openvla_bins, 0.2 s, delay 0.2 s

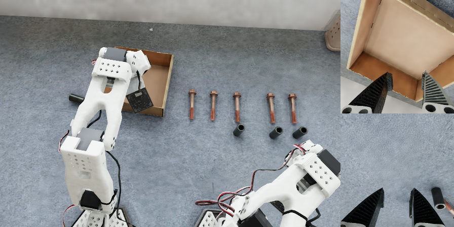R 240 99 496, 23 23 95, -69 -64 33, 21. L -82 -85 558, 6 0 100, -92 40 5, 31. Camera 562, 2 -41 -91

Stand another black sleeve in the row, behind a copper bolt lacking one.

128 128 128 128 128 128 50 92 142 133 107 111 70 70
